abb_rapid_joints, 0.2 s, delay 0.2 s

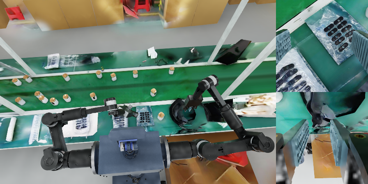R joints 20 5 -111 98 107 29, 321 -442 281, 1 -1 -100, -3 -100 1, 27. L joints -8 71 -102 105 -68 132, 376 -24 218, 39 -34 -85, -64 -76 1, 71. Camera -137 -40 1398, 50 -3 -87, -8 -100 -1
T_ROB_R: MoveAbsJ [19.5,5.1,-111.0,98.4,107.4,28.8], vmax, fine, tool0;
T_ROB_R: g_MoveTo 27.0;
T_ROB_L: MoveAbsJ [-7.7,71.1,-102.4,104.7,-68.1,132.3], vmax, fine, tool0;
T_ROB_L: g_MoveTo 70.8;

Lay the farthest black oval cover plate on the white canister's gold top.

T_ROB_R: g_MoveTo 25.9;
T_ROB_L: MoveAbsJ [-20.6,58.7,-106.8,88.2,-75.3,136.6], vmax, fine, tool0;
T_ROB_L: g_MoveTo 71.7;
